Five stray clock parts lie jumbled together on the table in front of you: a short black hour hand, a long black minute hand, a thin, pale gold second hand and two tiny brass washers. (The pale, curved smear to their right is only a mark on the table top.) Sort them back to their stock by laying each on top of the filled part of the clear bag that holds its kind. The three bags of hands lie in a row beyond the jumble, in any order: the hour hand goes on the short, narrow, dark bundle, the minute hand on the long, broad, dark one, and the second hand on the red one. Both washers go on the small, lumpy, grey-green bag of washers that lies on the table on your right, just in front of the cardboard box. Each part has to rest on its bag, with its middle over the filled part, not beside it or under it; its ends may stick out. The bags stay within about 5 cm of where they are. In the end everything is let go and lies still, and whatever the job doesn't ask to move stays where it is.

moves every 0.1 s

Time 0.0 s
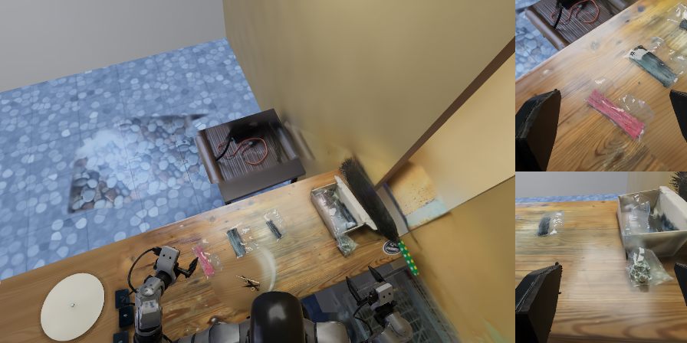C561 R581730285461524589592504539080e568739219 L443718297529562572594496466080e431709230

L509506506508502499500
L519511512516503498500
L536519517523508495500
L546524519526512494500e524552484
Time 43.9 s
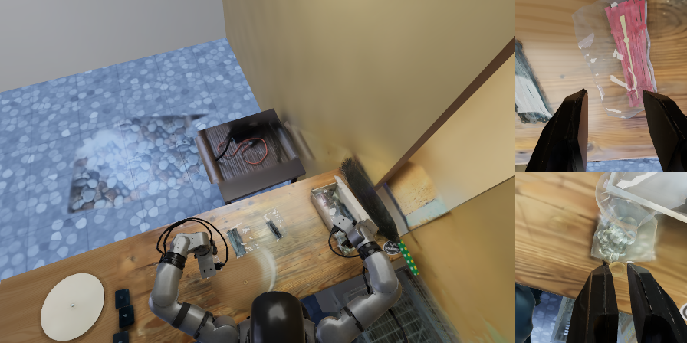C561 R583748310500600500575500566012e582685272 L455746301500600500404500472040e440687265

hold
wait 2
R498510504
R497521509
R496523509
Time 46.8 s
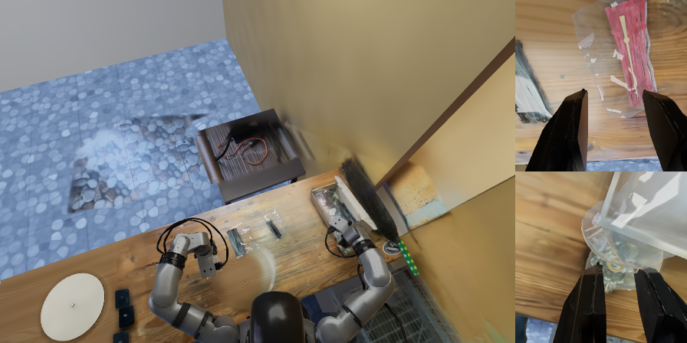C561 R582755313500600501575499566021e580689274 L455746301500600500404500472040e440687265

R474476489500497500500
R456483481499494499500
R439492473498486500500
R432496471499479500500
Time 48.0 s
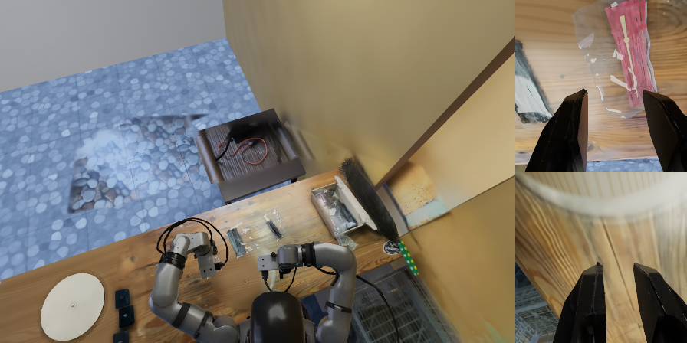C561 R519749289501600499491501600021e552685287 L455746301500600500404500472040e440687265

R433501475500468501500
R431502477501469501500e434493489
R439509482501476502500e443498485
R450516488502482502500
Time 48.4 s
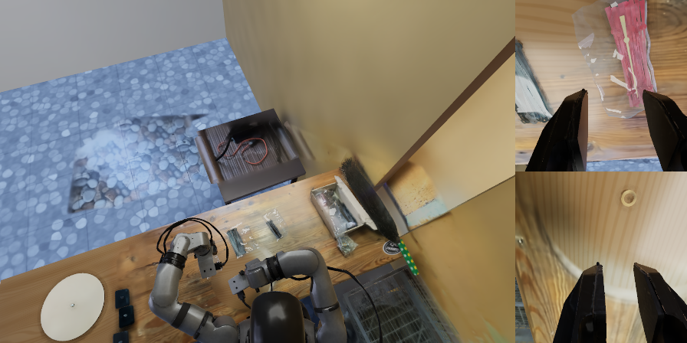C561 R497751280501600499456501590021e531684285 L455746301500600500404500472040e440687265

R465518492501489501500
R474515496501492501500
R487507503502497501500
R493503502
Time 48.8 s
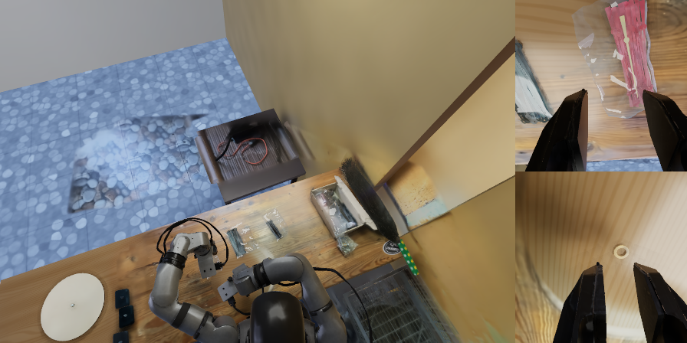C561 R489756278501600500448501586021e523687282 L455746301500600500404500472040e440687265

R498500502
R498500502
R499500502
R499500502
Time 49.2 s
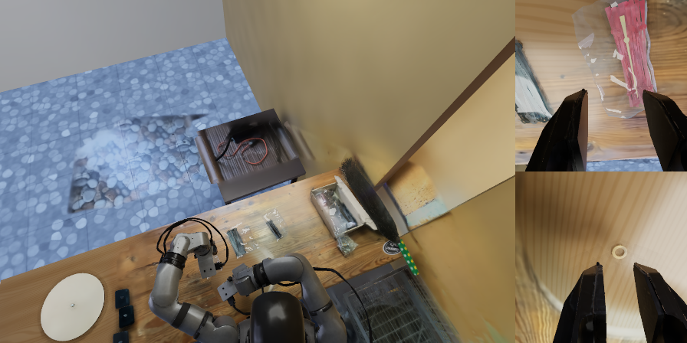C561 R489756278501600500448500585021e523687282 L455746301500600500404500472040e440687265

hold
hold
hold
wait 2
R499509501
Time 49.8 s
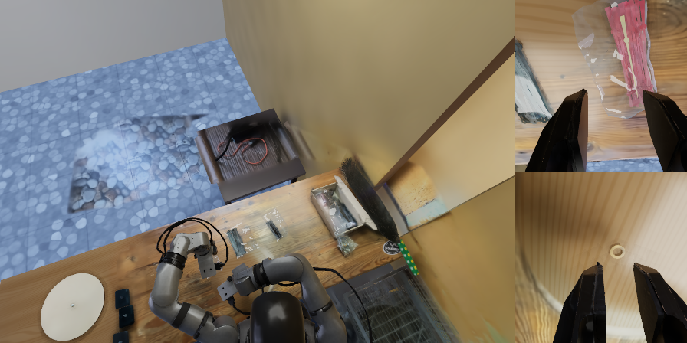C561 R489756279500600501448500585021e523687282 L455746301500600500404500472040e440687265

R498517502
R499519502
R500516503
R500511501
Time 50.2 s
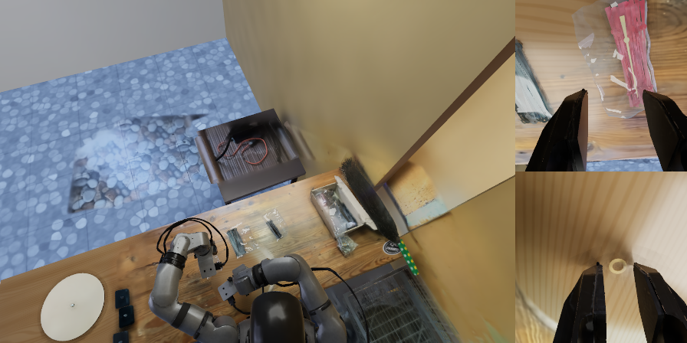C561 R488762279501600501448500585021e522691282 L455746301500600500404500472040e440687265

R500508500
R500505500
R500503500
R500503500499500501480
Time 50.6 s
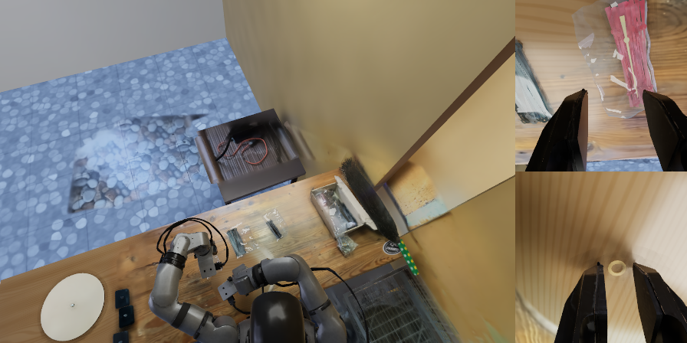C561 R488762279500600501448499585016e522691282 L455746301500600500404500472040e440687265

R500504499499500501480
R502504498499500500489
R502504498499500500489
R502504498499500500489
R502500498
R502496498
R502488498
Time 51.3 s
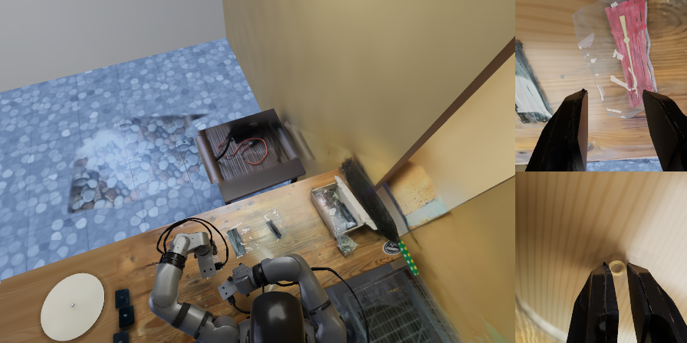C561 R488761280499600502447498585011e522690282 L455746301500600500404500472040e440687265

R501480497
R501475497
R502474495
R502483495
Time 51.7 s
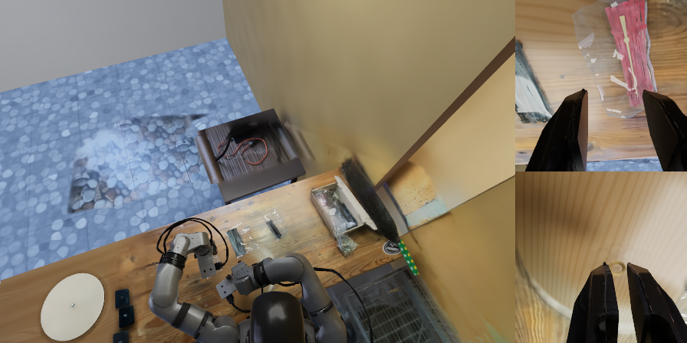C561 R487753280499600503447497585011e523685281 L455746301500600500404500472040e440687265

R502492495
R502499496
R502499497
R502499498
R502499498
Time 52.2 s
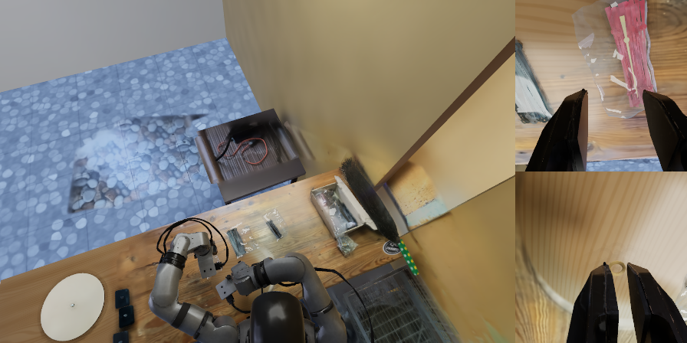C561 R488752280499600501447499585011e523684281 L455746301500600500404500472040e440687265

R501499498
R501500499
hold
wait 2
R518499506500505500508
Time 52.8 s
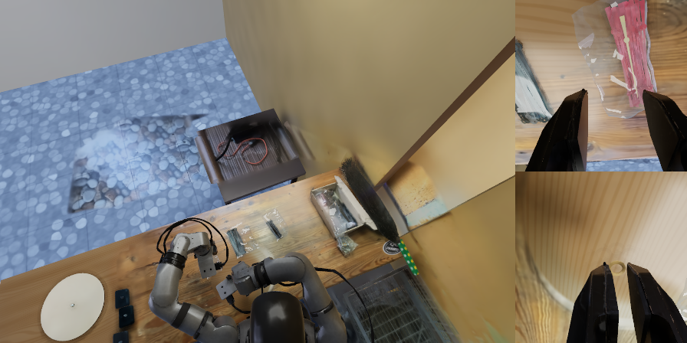C561 R489752280499600500448499586012e525684282 L455746301500600500404500472040e440687265

R535498512500511500500
R554497516500520499500
R564498515499526499500
R566497515499530498500
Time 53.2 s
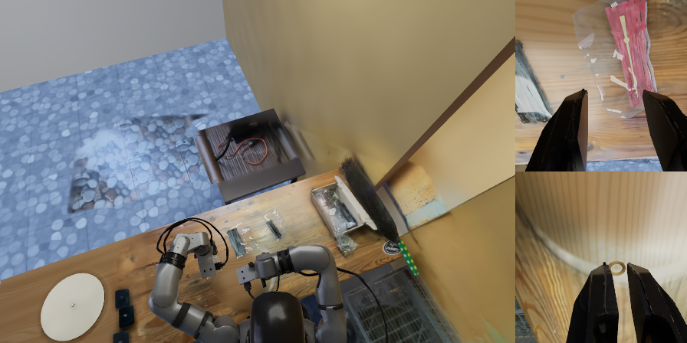C561 R508751287499600501476499597012e542684287 L455746301500600500404500472040e440687265

R563497513499531499500
R558497512499531499500
R558496514499533499500
R557498514498533499500e545490481
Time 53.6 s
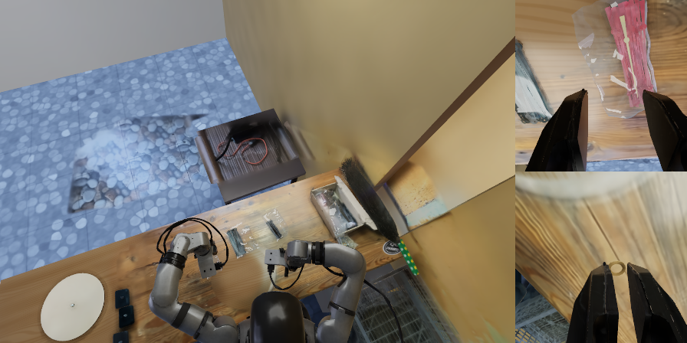C561 R530749293499600502518498598012e563684284 L455746301500600500404500472040e440687265

R557498515498534499500e540491478
R557498517499534500500
R560498520499534500500
R567500524500531499500
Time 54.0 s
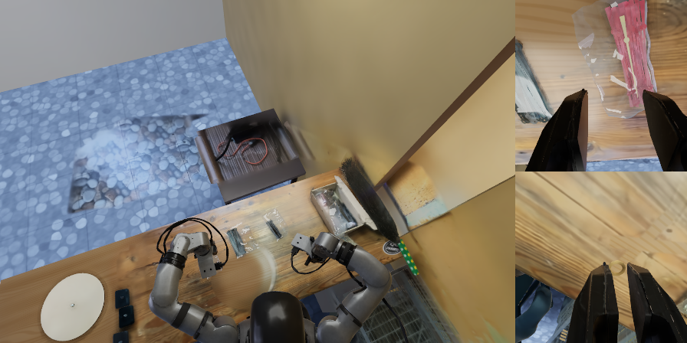C561 R551748299498600499558501581012e576682276 L455746301500600500404500472040e440687265

R571502526501529498500
R572503528502519497500
R572503529502510498500
R560511524502502497500
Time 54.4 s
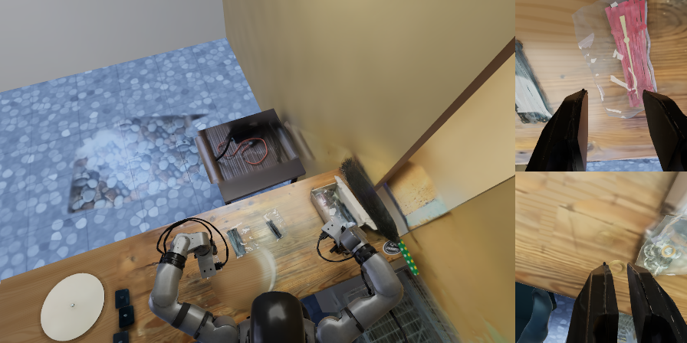C561 R575749306498600500576502565012e582684270 L455746301500600500404500472040e440687265

R546518517501499496500
R524520509501498497500
R511517508501498498500
R504512506
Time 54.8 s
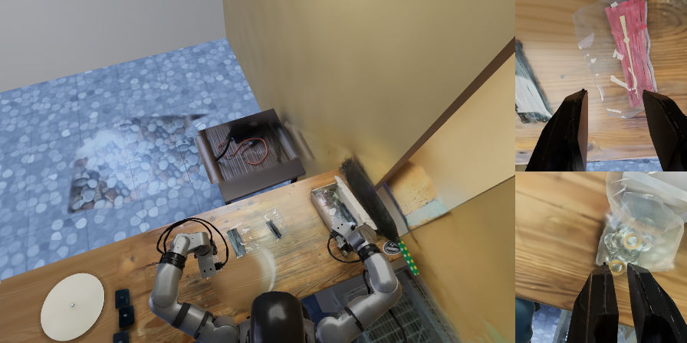C561 R583755308499600499575501566012e583688271 L455746301500600499404500472040e440687265

R502509505
R501505503
R500502503
R499501502
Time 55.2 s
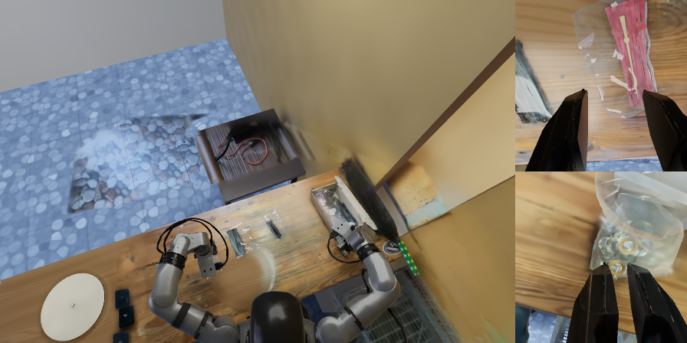C561 R584757309500600499575500566012e583689272 L455746301500600499404500472040e440687265

R499500502
R499500502
R499500502
hold
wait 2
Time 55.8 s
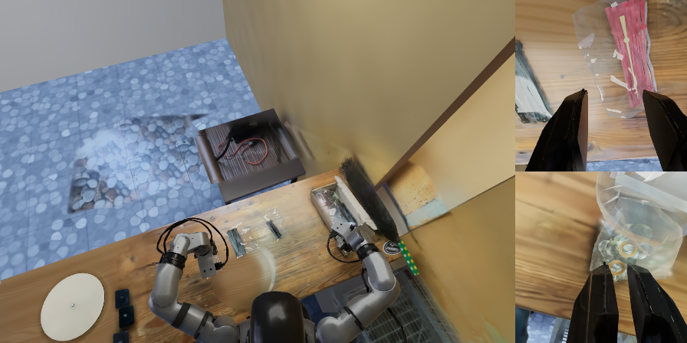C561 R584757309500600500575500566012e582689272 L455746301500600499404500472040e440687265

hold
R500500500500500500514
R500500500500500500509
hold
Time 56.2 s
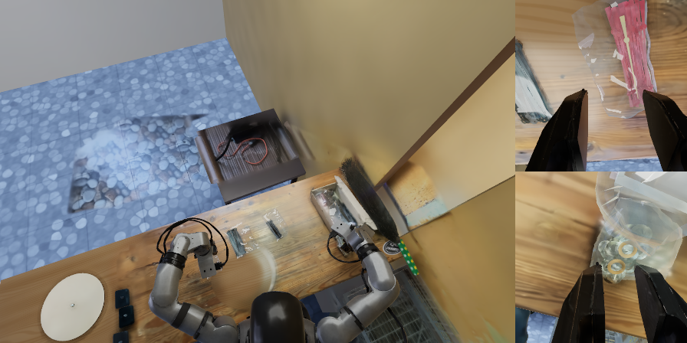C561 R584757309500600500575500566022e582689272 L455746301500600499404500472040e440687265

hold
hold
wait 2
R500488500
R500475500
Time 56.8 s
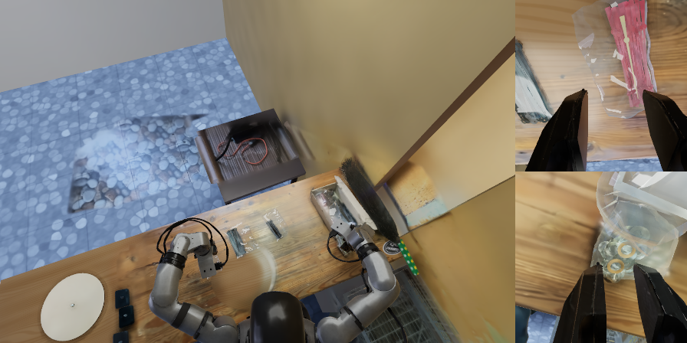C561 R583755310499600501575500567021e582688272 L455746301500600499404500472040e440687265

R501466499500500499519
R505465496499500498519
R504478495499500498510
R504492496
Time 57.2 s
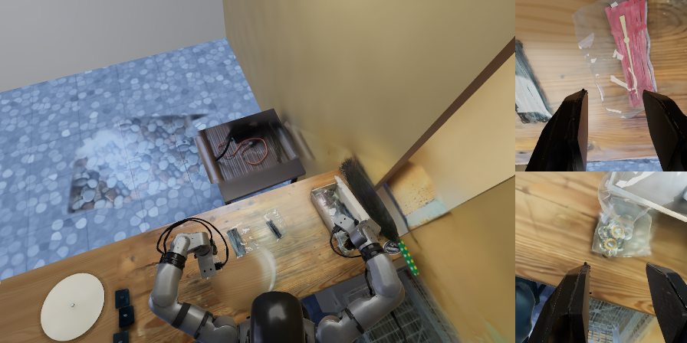C561 R583744310500600502574499567039e582682270 L455746301500600499404500472040e440687265

R503501496
R503500498
R503501498
R503501498
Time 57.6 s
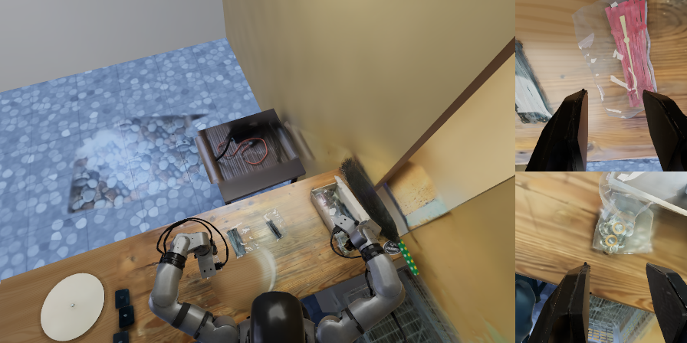C561 R583744310500600501574499567039e582682269 L455746301500600499404500472040e440687265

hold
hold
hold
hold
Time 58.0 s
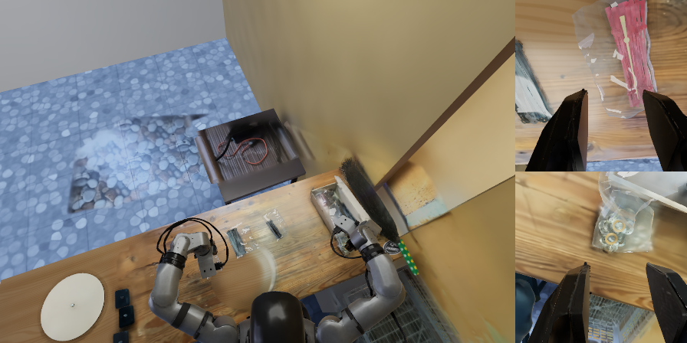C561 R584744309501600501575499567039e582682269 L455746301500600499404500472040e440687265

hold
hold
hold
hold
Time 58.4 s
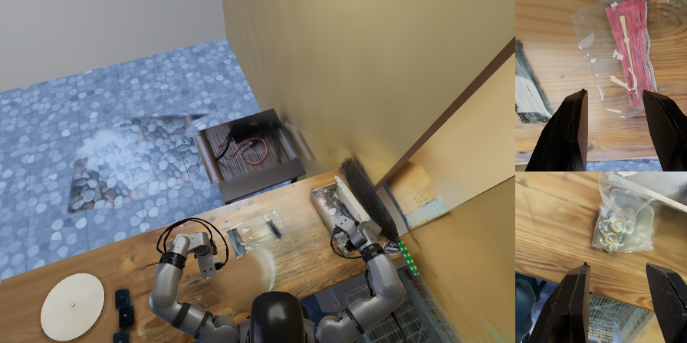C561 R584744309501600501575499567039e583683269 L455746301500600499404500472040e440687265

hold
hold
hold
hold
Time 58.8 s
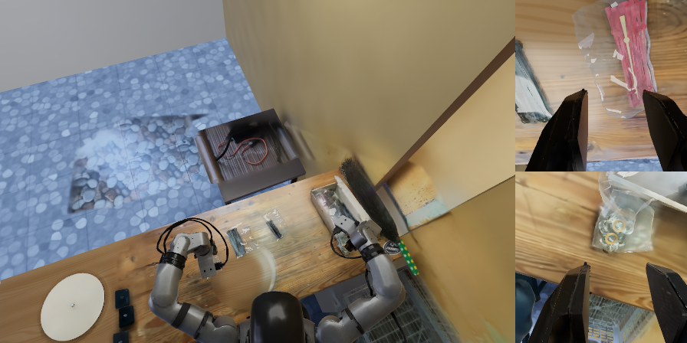C561 R584744309501600501574499567039e583683269 L455746301500600499404500472040e440687265

hold
hold
hold
hold
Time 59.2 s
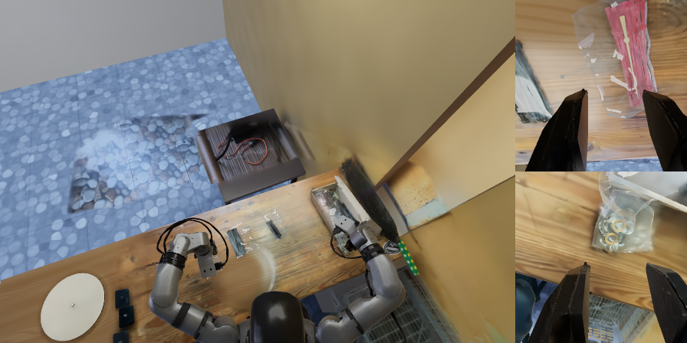C561 R584744309501600501574499567039e583683269 L455746301500600499404500472040e440687265

done
